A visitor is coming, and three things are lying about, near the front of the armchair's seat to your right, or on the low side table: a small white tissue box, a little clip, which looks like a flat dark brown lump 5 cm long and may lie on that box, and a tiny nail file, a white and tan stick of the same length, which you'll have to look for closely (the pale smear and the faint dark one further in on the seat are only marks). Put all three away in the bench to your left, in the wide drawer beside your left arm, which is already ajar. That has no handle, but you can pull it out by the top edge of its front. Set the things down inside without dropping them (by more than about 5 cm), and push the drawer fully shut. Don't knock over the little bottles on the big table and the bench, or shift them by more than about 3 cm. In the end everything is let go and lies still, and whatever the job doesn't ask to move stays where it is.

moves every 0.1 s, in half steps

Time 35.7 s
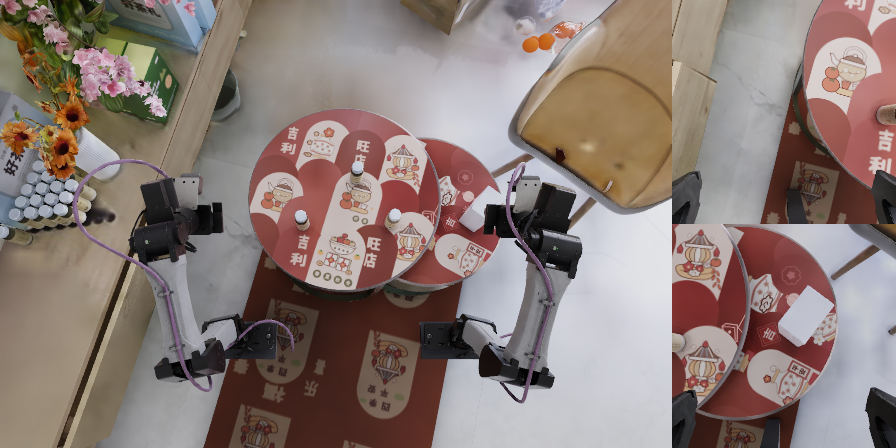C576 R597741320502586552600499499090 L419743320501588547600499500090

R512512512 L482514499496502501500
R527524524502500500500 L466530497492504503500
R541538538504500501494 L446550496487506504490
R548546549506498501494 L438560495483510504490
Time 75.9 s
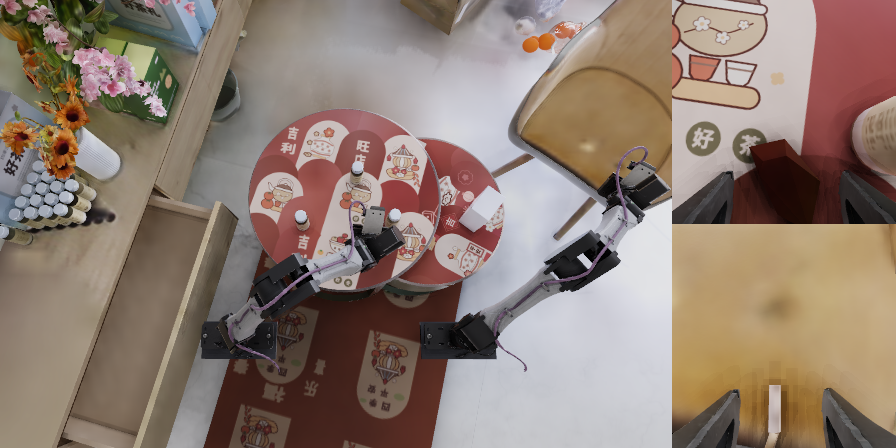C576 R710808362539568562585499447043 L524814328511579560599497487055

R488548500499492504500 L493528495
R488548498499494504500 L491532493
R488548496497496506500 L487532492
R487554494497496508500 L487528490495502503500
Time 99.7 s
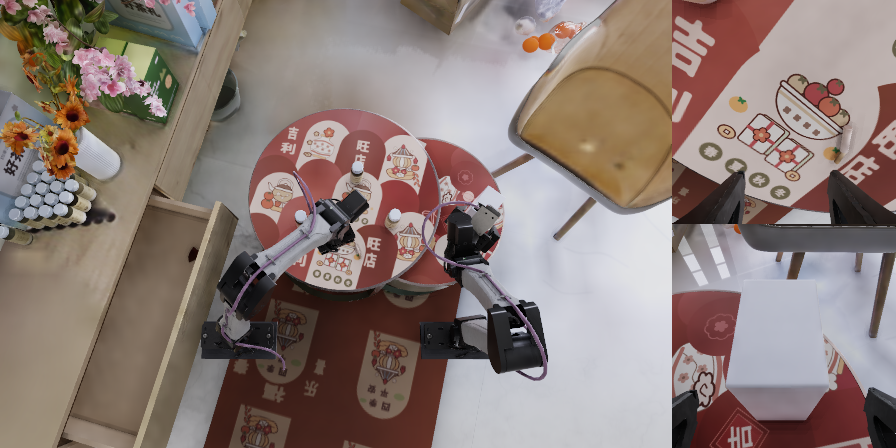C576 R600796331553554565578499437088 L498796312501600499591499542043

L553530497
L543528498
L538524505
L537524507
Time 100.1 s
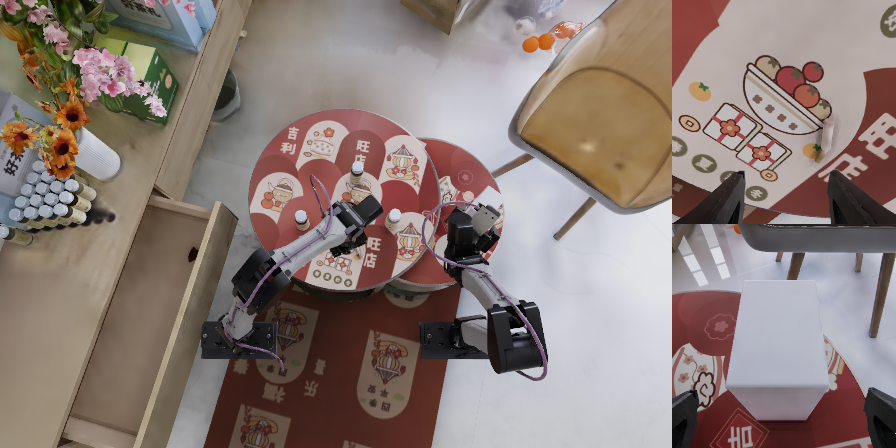C576 R600796331553554565578499437088 L505800311500600497590501543043

L533526507
L530522504
L523516505
L521514507
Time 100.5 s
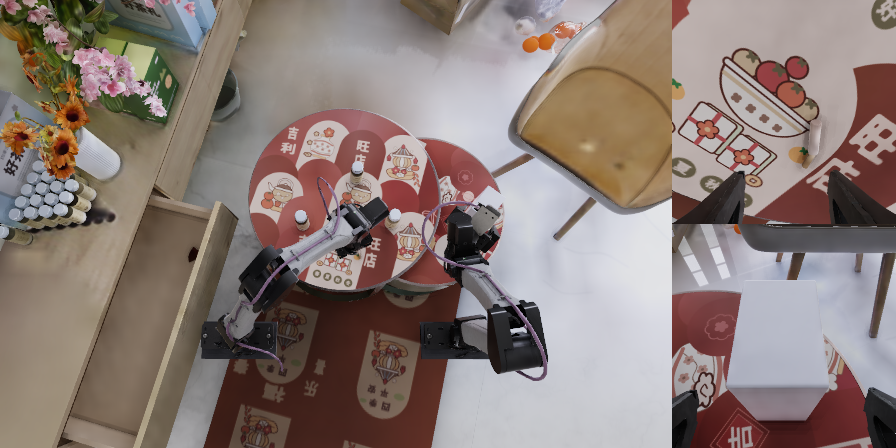C576 R600796331553554565578499437088 L508803311500600497590501543043

L521514507
L522516505
L522518503
L516514504
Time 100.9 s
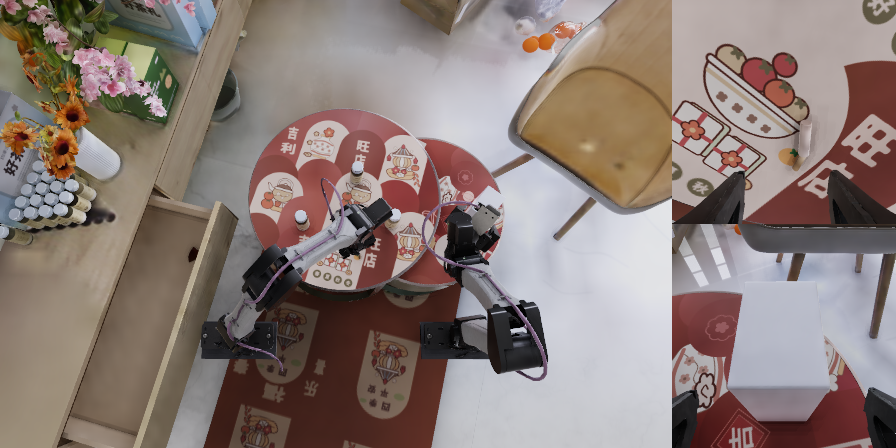C576 R600795332553554565578499437088 L510805311500600497590501543043

L513510506
L509506505
L507506505
L505506505
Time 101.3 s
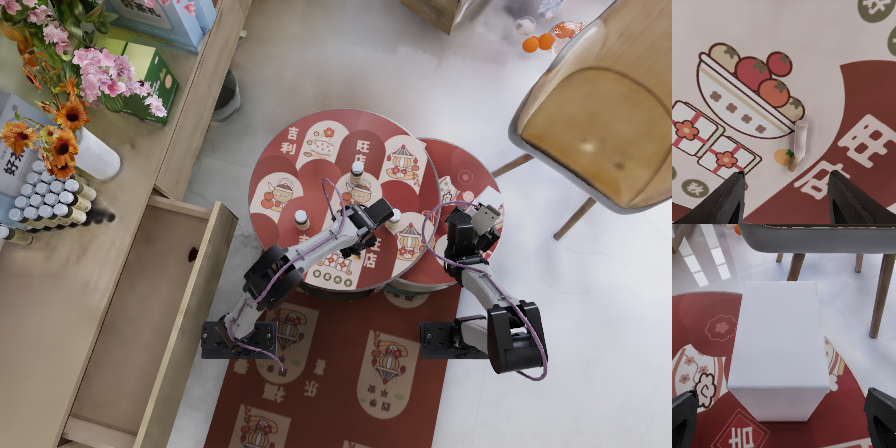C576 R600795332553554565578499437088 L511805311500600497590501544043

L505506505
L505506505
L503504505
hold
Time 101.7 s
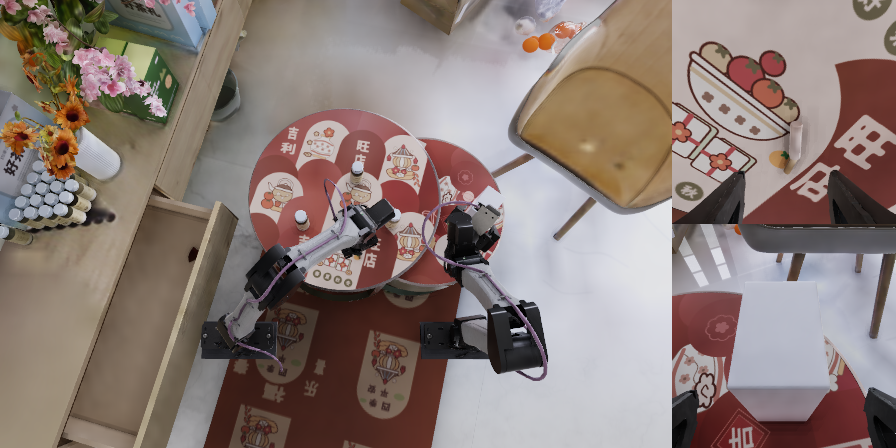C576 R600795332553554565578499437088 L512806311500600498590501543043

hold
hold
hold
hold
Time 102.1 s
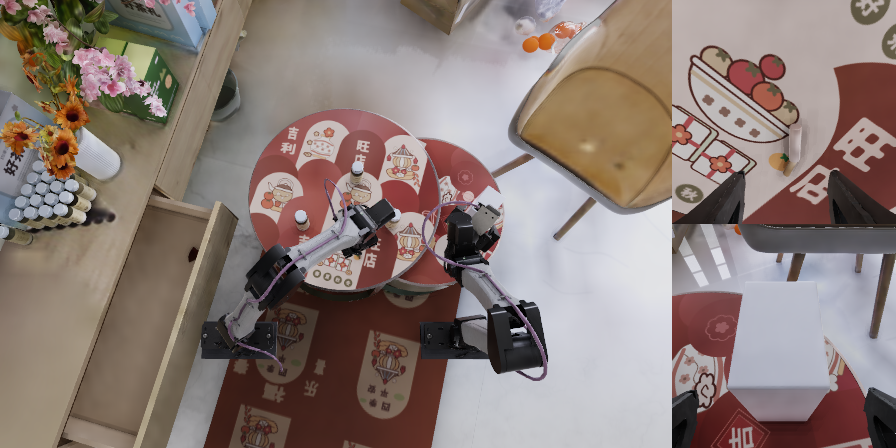C576 R600795332553554565578499437088 L512806311500600498590501543043

hold
hold
R505516507 L504514499500504502500
R510532514 L508526497
R515552522 L510538497500506500500
